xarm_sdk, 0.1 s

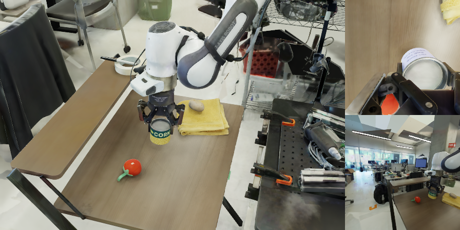R 657 44 78, 3 -1 -100, -98 -20 -3, 65. Camera 326 907 812, 26 -76 -59, -95 -32 0
arm.set_servo_cartesian([656.9, 44.5, 77.6, -178.4, -0.8, -78.7])
arm.set_gripper_position(617)

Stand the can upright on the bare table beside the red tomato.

arm.set_servo_cartesian([666.9, 60.9, 60.4, -180.1, 0.2, -80.2])
arm.set_gripper_position(229)
